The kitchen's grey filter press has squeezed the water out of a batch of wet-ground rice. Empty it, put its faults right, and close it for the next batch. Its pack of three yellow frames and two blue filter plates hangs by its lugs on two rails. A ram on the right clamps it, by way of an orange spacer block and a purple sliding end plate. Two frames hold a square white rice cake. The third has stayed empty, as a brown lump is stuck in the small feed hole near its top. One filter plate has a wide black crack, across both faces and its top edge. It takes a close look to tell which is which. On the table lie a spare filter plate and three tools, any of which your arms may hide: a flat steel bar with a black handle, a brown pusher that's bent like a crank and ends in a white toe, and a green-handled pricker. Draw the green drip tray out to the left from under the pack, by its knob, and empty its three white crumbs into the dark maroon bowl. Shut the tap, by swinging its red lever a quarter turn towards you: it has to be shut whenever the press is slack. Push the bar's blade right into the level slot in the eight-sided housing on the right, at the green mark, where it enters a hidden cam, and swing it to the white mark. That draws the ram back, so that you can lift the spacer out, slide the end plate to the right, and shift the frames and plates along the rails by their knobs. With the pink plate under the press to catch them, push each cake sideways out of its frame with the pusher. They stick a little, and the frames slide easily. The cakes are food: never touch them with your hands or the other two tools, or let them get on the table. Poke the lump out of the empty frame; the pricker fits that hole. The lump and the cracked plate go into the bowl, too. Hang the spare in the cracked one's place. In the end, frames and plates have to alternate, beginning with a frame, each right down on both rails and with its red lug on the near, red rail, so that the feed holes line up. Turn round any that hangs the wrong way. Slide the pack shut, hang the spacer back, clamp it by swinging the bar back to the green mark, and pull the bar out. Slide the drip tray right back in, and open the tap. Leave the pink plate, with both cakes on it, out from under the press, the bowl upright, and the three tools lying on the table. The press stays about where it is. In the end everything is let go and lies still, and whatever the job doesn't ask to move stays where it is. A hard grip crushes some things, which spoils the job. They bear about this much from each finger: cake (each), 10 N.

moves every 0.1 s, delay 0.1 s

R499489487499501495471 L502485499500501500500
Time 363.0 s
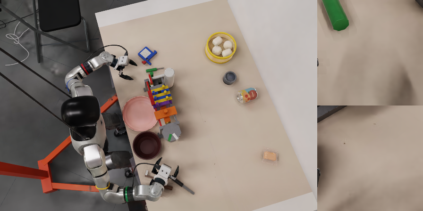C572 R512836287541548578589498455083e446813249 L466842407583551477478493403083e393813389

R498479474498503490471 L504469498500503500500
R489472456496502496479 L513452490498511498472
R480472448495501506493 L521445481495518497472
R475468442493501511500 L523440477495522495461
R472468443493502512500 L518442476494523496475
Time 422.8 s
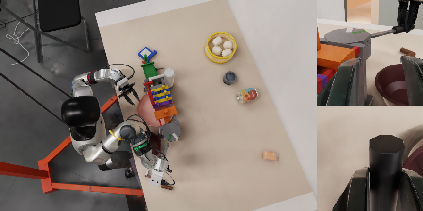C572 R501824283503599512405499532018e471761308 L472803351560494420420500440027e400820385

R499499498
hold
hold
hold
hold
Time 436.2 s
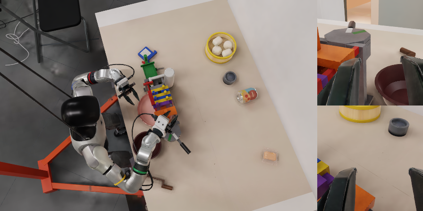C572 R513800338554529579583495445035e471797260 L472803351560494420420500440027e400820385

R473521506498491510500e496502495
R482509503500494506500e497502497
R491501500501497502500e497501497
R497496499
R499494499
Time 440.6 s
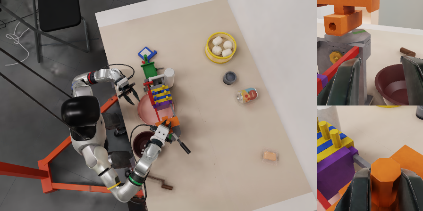C572 R511793320543527586589505454016e461788249 L472803351560494420420500440027e400820385

R519477439505508497490
R518491438499510503490
R513508441496509508490
R508519443495507511490
R506530449496505509490
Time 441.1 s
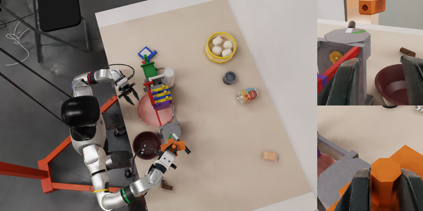C572 R516797296550535579582512444016e451783243 L472803351560494420420500440027e400820385

R507535452495505506490
R510545464495506500490
R514554474495507496490
R516558492497508490490
R518557503497509486490
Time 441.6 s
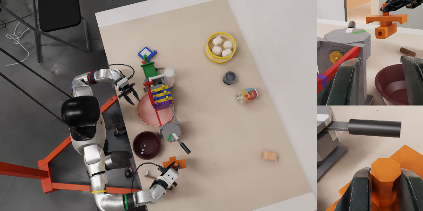C572 R521819282556539573575511435016e449791242 L472803351560494420420500440027e400820385

R512546505497506488490
R507535501496503492490
R502524496497501497490
R501515497
R501506497
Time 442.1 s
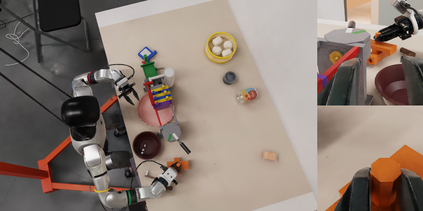C572 R524834284564535569573502431016e450804245 L472803351560494420420500440027e400820385

R500501498
R500499498499500499517
R500499498500500500517
R500499498500500500513
R499500498
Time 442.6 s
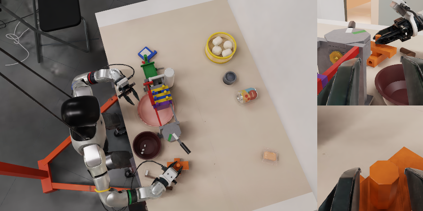C572 R524835284564535569573502432031e450805246 L472803351560494420420500440027e400820385

hold
hold
hold
hold
hold
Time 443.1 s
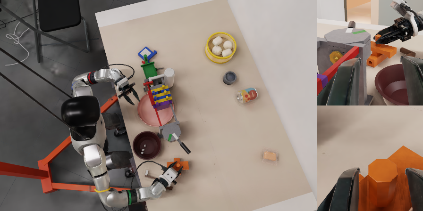C572 R524835284564535569573502432031e449804245 L472803351560494420420500440027e400820385

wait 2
R498492498
R496485495
R495475495
R495471495500500500500
R493462515498492502506
R492455534497485503506
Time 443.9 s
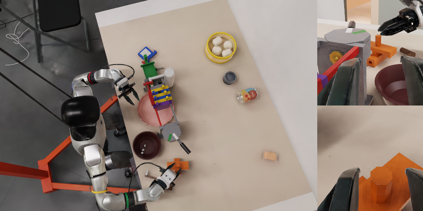C572 R521825282561537570575500434033e449797243 L472803351560494420420500440027e400820385

R487457550497478504500
R483464555498475503500
R478478557497473502500
R477483558497472499500
R475493560494471499500
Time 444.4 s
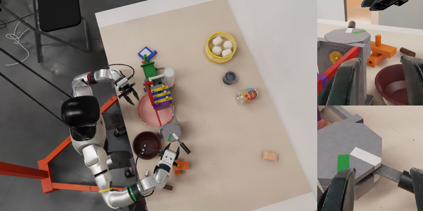C572 R515806308531538587595497468036e459791248 L472803351560494420420500440027e400820385

R475498560492470498500
R474505560488471500500
R475507559486473501500
R477509559486477504500
R479509560486480505500
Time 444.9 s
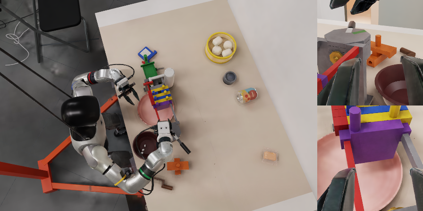C572 R502804337490549587599494515036e474790263 L472803351560494420420500440027e400820385

R487507547489487504500
R491504536493491503500
R499503516496497502500
R499500509
R501499503
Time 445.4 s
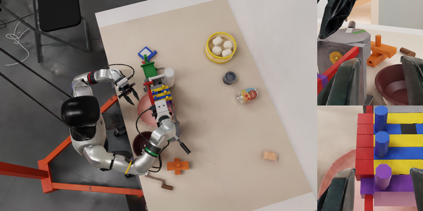C572 R497806351476556579596502528036e481788279 L472803351560494420420500440027e400820385

R500498503
R499497503
R499496504
R500497503
hold
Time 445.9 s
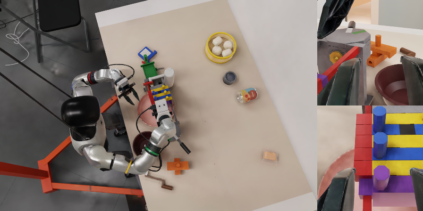C572 R497805352476556579596501529036e481787279 L472803351560494420420500440027e400820385

hold
hold
hold
R499505502
R498510504
R497514505
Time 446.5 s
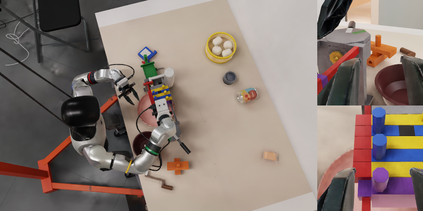C572 R497806352475556579596502529036e481788280 L472803351560494420420500440027e400820385

R497516506
R498515505
R499514505
R499509502
R500504501
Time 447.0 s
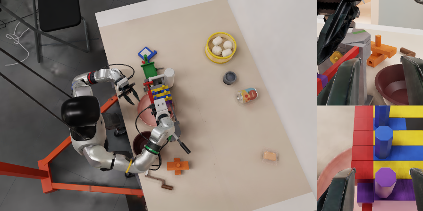C572 R496812354475556579596501529036e481791281 L472803351560494420420500440027e400820385

R500502500500500500463
R500502500500500500463
R501501500500500500478
R500501500500500500489
R500501500500500500489
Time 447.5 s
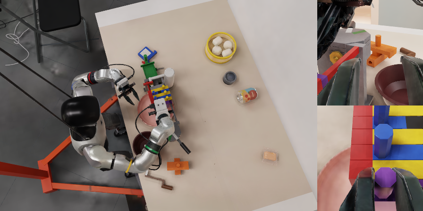C572 R496812354475557579596501529012e481791280 L472803351560494420420500440027e400820385

R500501500500500500489
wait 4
R503500490
R506500481
R509500471
R510500467
R511500465
R510500466
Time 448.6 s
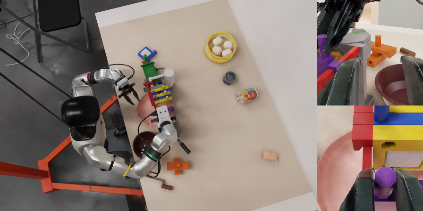C572 R500812343475556579596501529012e479791274 L472803351560494420420500440027e400820385

R509499472
R508499478
R504499488
R503500494
R502500497
